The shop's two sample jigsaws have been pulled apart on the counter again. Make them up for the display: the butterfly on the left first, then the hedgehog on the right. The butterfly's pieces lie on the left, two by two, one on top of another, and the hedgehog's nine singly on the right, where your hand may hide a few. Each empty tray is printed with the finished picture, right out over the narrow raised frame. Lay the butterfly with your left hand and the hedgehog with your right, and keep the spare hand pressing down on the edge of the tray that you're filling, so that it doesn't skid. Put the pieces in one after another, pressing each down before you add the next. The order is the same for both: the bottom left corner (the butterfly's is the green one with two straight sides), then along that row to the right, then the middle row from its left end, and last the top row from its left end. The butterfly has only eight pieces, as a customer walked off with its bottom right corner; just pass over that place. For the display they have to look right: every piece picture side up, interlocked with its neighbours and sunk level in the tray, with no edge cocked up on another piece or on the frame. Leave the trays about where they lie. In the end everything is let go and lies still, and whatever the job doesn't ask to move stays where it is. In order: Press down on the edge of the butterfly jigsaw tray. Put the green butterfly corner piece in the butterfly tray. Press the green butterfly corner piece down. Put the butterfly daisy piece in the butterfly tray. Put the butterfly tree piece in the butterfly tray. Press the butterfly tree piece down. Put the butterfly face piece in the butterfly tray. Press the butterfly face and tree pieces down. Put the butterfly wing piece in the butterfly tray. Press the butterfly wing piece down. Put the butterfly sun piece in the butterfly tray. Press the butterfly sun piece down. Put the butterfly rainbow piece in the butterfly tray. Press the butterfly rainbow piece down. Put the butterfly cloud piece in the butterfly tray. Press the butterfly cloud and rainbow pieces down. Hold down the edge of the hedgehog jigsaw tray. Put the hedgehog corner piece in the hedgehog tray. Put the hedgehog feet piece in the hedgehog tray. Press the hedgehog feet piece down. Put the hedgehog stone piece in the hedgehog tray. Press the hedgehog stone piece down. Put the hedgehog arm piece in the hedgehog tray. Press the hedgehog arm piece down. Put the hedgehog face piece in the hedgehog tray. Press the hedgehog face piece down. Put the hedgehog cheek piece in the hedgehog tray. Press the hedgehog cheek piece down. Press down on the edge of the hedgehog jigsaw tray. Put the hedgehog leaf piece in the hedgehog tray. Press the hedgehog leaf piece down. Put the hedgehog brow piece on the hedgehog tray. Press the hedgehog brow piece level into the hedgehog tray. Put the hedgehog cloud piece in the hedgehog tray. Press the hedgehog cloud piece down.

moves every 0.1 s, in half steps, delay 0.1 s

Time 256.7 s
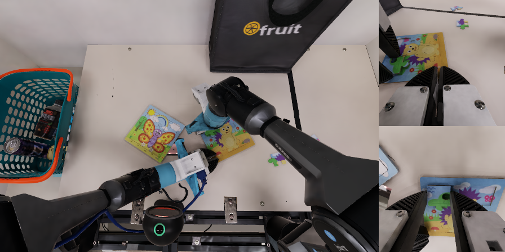C574 R515644287495600502590504543038 L519643263581550530534501406004

R501506498 L453586480485498531500
R501506498 L453586480485498531500
R501506498 L452586482485498531500
R501504498 L453586480485498531500
L453586480485498531500
L453586480485498531500
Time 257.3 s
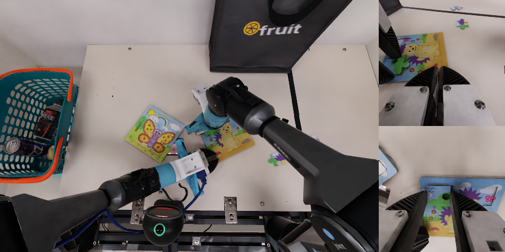C574 R515645287495600501590504543038 L519643263581550530534501406004

L453586480485498531500
R500502500500500500514 L453586480485498531500
R500502500500500500509 L453586480485498531500
L453586480485498531500
L453586480485498531500
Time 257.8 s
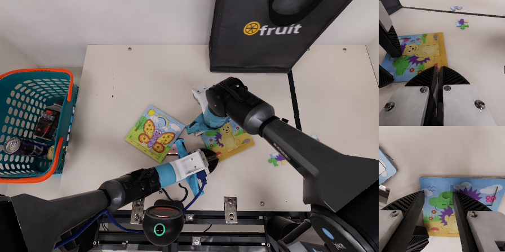C574 R515645287496600501590504543047 L519643263581550530534501406004

L453586480485498531500
L453586480485498531500
R500494500 L453586480485498531500
R500488500 L453586480485498531500
R500488500 L453586480485498531500
R500490500 L453586480485498531500
R500490500500500500470 L453586480485498531500
R500490500500500500470 L453586480485498531500
R499490502500500500482 L453586480485498531500
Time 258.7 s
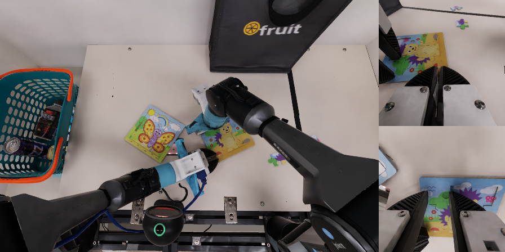C574 R515645287496600501590504543027 L519643263581550530534501406004

R499490502 L453586480485498531500
R499490502 L453586480485498531500
R500492500 L453586480485498531500
R500494500 L453586480485498531500
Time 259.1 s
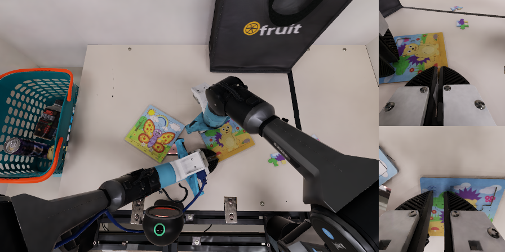C574 R515645287496600501590504543017 L519643263581550530534501406004

R500500500 L453586480485498531500
R499504502 L453586480485498531500
R499508502 L452586482485498531500
R500514500 L453586480485498531500
R504522493497500498500 L453586480485498531500
R508530486493500496500 L453586480485498531500
R507528488495500497500 L453586480485498531500
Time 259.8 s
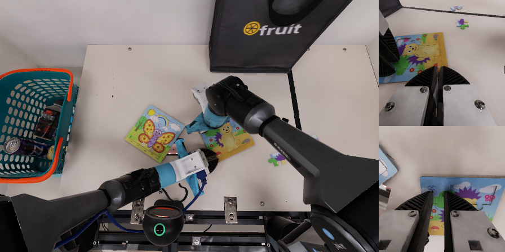C574 R515645287496600501590503543017 L519643263581550530534501406004

R505524492 L453586480485498531500
R504520493 L453586480485498531500
R504518493 L453586480485498531500
R504518493 L453586480485498531500
R504518493 L453586480485498531500
R503518495 L453586480485498531500
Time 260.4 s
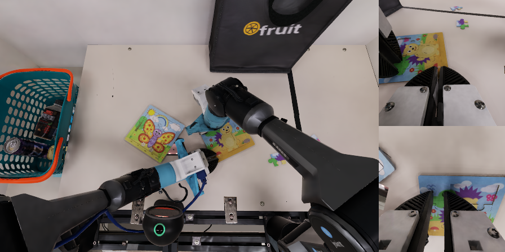C574 R516646286496600500590503543017 L519643263581550530534501406004

R503518495 L453586480485498531500
R503518495 L453586480485498531500
R503516495 L453586480485498531500
R500504500500500500500 L453586480485498531500
R496492507503500502500 L453586480485498531500
R496486507 L453586480485498531500
R497478505 L453586480485498531500
R507470500503508502536 L453586480485498531500
R517462496503516502536 L453586480485498531500
R540462485501538503522 L452586482485498531500
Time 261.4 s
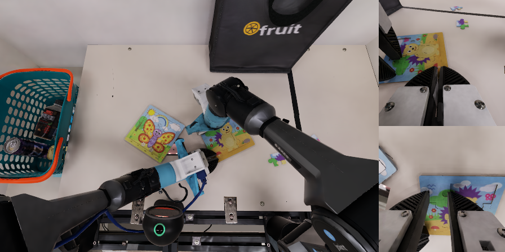C574 R516644286495600501591503542038 L519643263581550530534501406004

R565470472499556502505 L453586480485498531500
R591480460497578501500 L453586480485498531500
R605484457497590501500 L453586480485498531500
R615488452499602502500 L453586480485498531500
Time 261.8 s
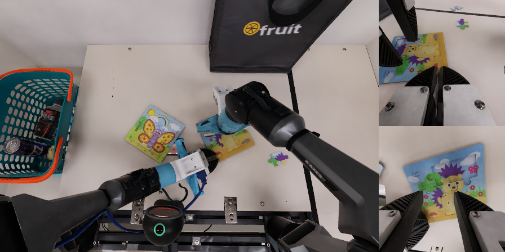C574 R526640281496600502599504511052 L519643263581550530534501406004

R620490455502608501500 L453586480485498531500
R623494454503612502500 L453586480485498531500
R622498456504614500500 L453586480485498531500
R616504457504610500500 L452586482485498531500
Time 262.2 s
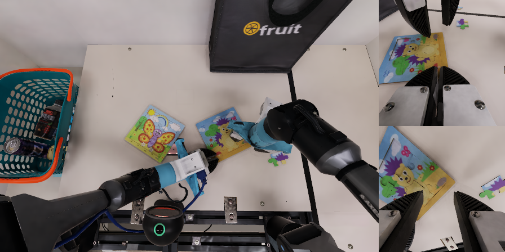C574 R545639271499600503587502451052 L519643263581550530534501406004

R611508458504604500500 L453586480485498531500
R598512464504590500500 L453586480485498531500
R586514469504580500500 L453586480485498531500
R562516480504558500500 L453586480485498531500
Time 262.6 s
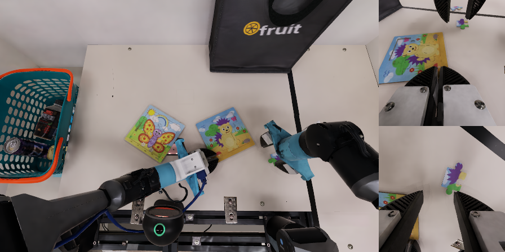C574 R563641264502600503547502412052 L519643263581550530534501406004

R544516490504540500500 L453586480485498531500
R524512499504522500500 L453586480485498531500
R515510502503512499500 L453586480485498531500
R508504503503506499500 L453586480485498531500
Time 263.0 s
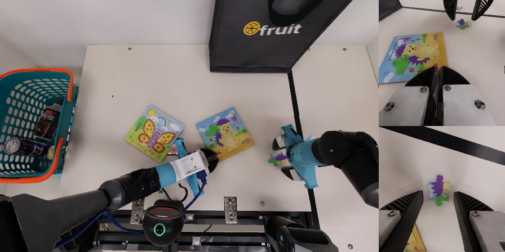C574 R569643261502600504527503404052 L519643263581550530534501406004

R505502503 L453586480485498531500
R505502503 L453586480485498531500
R505500503 L453586480485498531500
R504500500 L453586480485498531500
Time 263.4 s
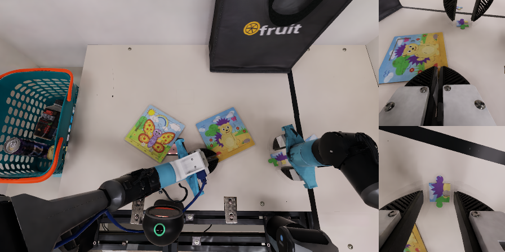C574 R569644262502600505525504403052 L519643263581550530534501406004

R504500500 L453586480485498531500
L453586480485498531500
L453586480485498531500
L453586480485498531500
L452586482485498531500
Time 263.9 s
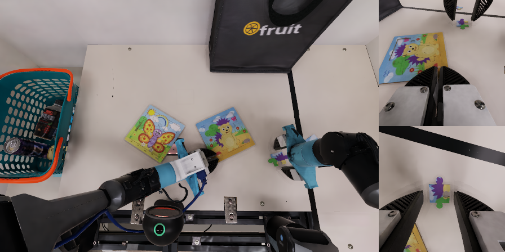C574 R570644262503600505525504403052 L519643263581550530534501406004

L453586480485498531500
R498510499 L453586480485498531500
R497520498 L453586480485498531500
R496522500 L453586480485498531500
R497518501 L453586480485498531500
R497510501 L453586480485498531500
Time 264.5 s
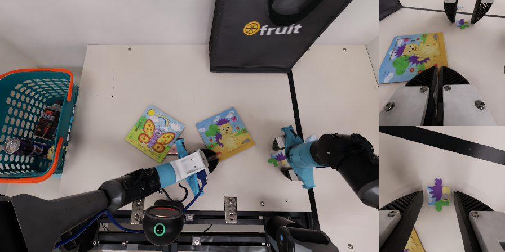C574 R570646261503600505524504403052 L519643263581550530534501406004

R497504501 L453586480485498531500
R497502501 L453586480485498531500
R497502501 L453586480485498531500
R497502501 L453586480485498531500
R497502501 L453586480485498531500
R497502501 L453586480485498531500
R496502500 L453586480485498531500
R497502501 L453586480485498531500
R497502501 L453586480485498531500
R497502501500498500481 L453586480485498531500
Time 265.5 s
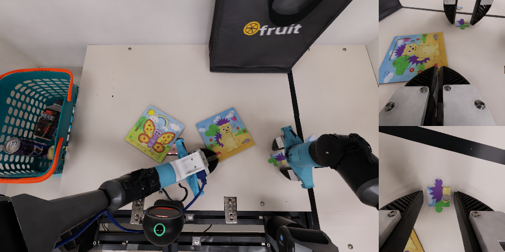C574 R570647262503600505524504403052 L519643263581550530534501406004

R497502501500498500481 L453586480485498531500
R497502501500498500490 L453586480485498531500
L453586480485498531500
L453586480485498531500
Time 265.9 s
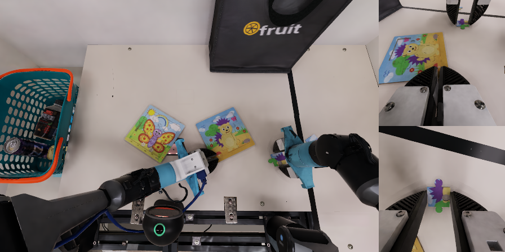C574 R570647262503600505524504403038 L519643263581550530534501406004

L453586480485498531500
R498494499500498500506 L453586480485498531500
R498486499 L453586480485498531500
R486474508 L453586480485498531500
R471460517499496502500 L453586480485498531500
R443454538499494502500 L453586480485498531500
R422456553500492500500 L453586480485498531500
R397466567499490502500 L453586480485498531500
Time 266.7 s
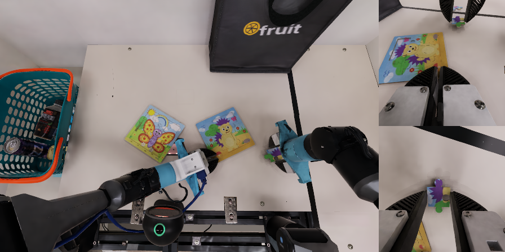C574 R564643266502600506529505404038 L519643263581550530534501406004

R385474574497488501500 L453586480485498531500
R379480580497488501500 L453586480485498531500
R377484579498488499500 L452586482485498531500
R388490574498488499500 L453586480485498531500
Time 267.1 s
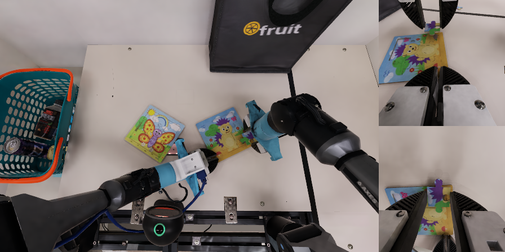C574 R547640278501600506536505407038 L519643263581550530534501406004

R399494567498490499500 L453586480485498531500
R427500549497492498500 L453586480485498531500
R449504532 L453586480485498531500
R473506514 L453586480485498531500
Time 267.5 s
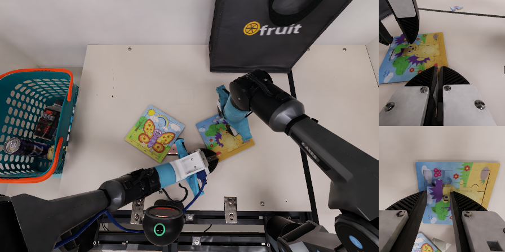C574 R527641291501600506543505410038 L519643263581550530534501406004

R487506501 L453586480485498531500
R495504497 L453586480485498531500
R497502498 L453586480485498531500
L453586480485498531500
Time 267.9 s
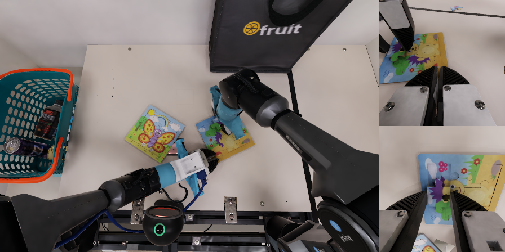C574 R524644292502600504543503410038 L519643263581550530534501406004

L453586480485498531500
R501496498 L453586480485498531500
R503496499 L453586480485498531500
R503496499 L453586480485498531500
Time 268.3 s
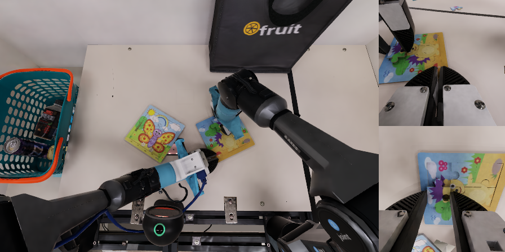C574 R524644292502600504543503410038 L519643263581550530534501406004

R501496498 L453586480485498531500
R501496498 L453586480485498531500
R500496500 L453586480485498531500
R500496500 L453586480485498531500
R500496500 L453586480485498531500
L453586480485498531500
L453586480485498531500
L453586480485498531500
L453586480485498531500
L453586480485498531500
L453586480485498531500
R500504500 L453586480485498531500
R497508501 L453586480485498531500
R496510500 L453586480485498531500
R496512500 L453586480485498531500
R498512499 L453586480485498531500
R499510502 L453586480485498531500
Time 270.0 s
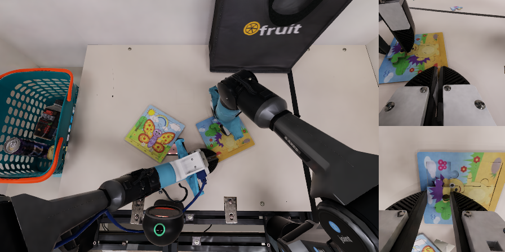C574 R524644291502600504543503410038 L519643263581550530534501406004

R499510502 L453586480485498531500
R499508502 L453586480485498531500
R499508502 L453586480485498531500
R499508502 L453586480485498531500
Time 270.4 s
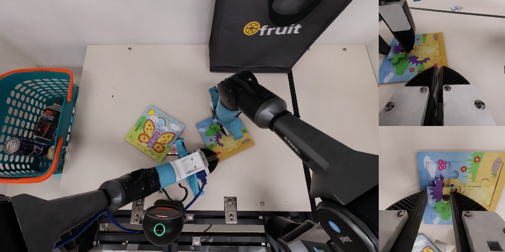C574 R524644291502600504543503410038 L519643263581550530534501406004

R499506502 L453586480485498531500
L453586480485498531500
L453586480485498531500
L453586480485498531500
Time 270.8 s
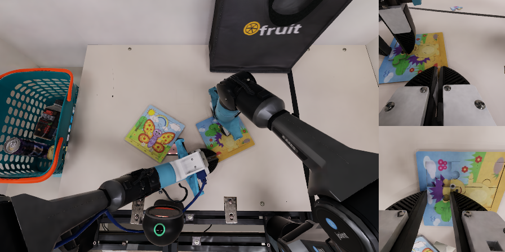C574 R524645291502600504543503410038 L519643263581550530534501406004

L453586480485498531500
R500500500502498501514 L453586480485498531500
R500500500502498501509 L453586480485498531500
L453586480485498531500
L453586480485498531500
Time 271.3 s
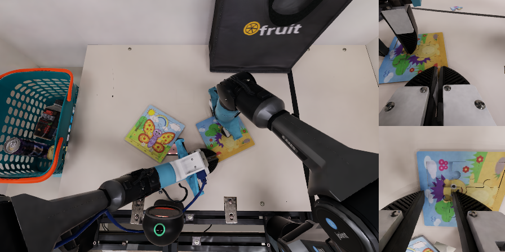C574 R524646292502600504543503410047 L519643263581550530534501406004

L453586480485498531500
L453586480485498531500
R501492498 L453586480485498531500
R501484498 L453586480485498531500
R501484498 L453586480485498531500
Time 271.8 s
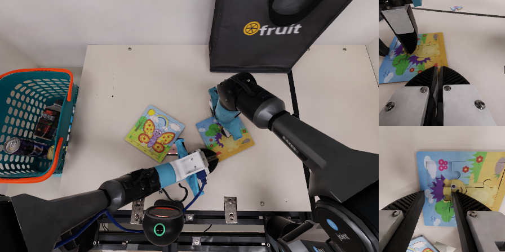C574 R524645292502600505543504410047 L519643263581550530534501406004

R500486500 L453586480485498531500
R500490500498500499470 L453586480485498531500
R500490500498500499470 L453586480485498531500
R499490502500500500482 L453586480485498531500
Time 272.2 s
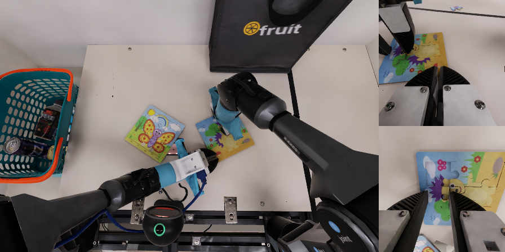C574 R524645291502600504543502410027 L519643263581550530534501406004

R494490510 L453586480485498531500
R493492512 L453586480485498531500
R493492512 L453586480485500531500
R497496505 L453586480485498531500
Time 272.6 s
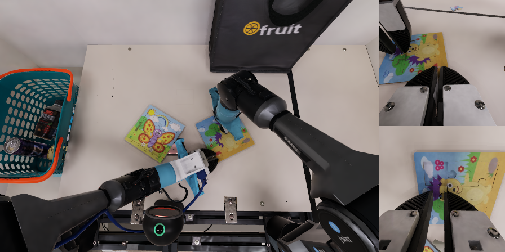C574 R524644291502600504543502410017 L519643263581550530534501406004

R501504498 L453586480485498531500
R503510495 L452586482485498531500
R503516495 L453586480485498531500
R503520495 L453586480485498531500
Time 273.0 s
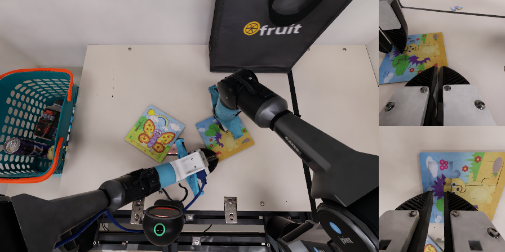C574 R523643292502600505543504410017 L519643263581550530534501406004

R507528485492500497500 L453586480485498531500
R510534476487500494500 L453586480485498531500
R510532476487500494500 L453586480485498531500
R509526478490500496500 L453586480485498531500
